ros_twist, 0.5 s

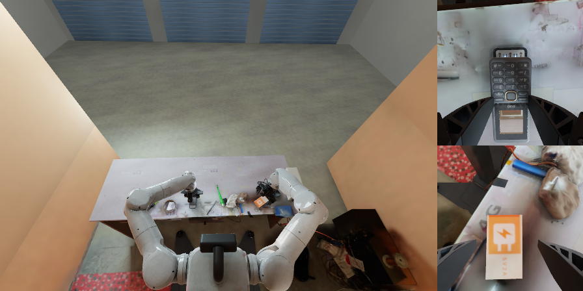R 418 -313 74, -17 26 -95, 84 54 0, 79. L 436 173 45, 1 0 -100, 4 100 0, 51. Camera -43 8 1246, 62 -1 -78, 0 -100 1

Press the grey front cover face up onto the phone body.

right_twist: {linear: {x: 0.000, y: 0.000, z: 0.000}, angular: {x: 0.00, y: 0.00, z: 0.00}}
right_gripper: {position: 0.080}
left_twist: {linear: {x: -0.019, y: -0.001, z: -0.012}, angular: {x: 0.00, y: 0.01, z: 0.02}}
left_gripper: {position: 0.010}
